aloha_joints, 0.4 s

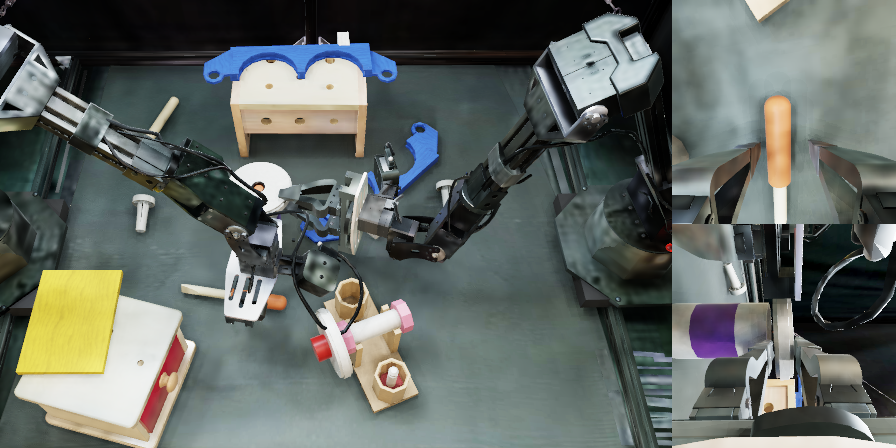R joints 6 28 42 -150 73 -99, 34 33 112, 36 93 -1, 1 1 100, 16. L joints -11 21 16 1 52 -2, -76 82 17, 0 0 -100, -98 19 0, 41. Camera -500 -11 857, 55 -3 -84, -2 -100 2
[-0.199, 0.373, 0.285, 0.017, 0.907, -0.037, 0.65, 0.111, 0.496, 0.725, -2.616, 1.267, -1.724, 0.25]

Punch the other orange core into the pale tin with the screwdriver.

[-0.199, 0.373, 0.285, 0.017, 0.907, -0.037, 0.66, 0.115, 0.512, 0.720, -2.616, 1.277, -1.721, 0.00]
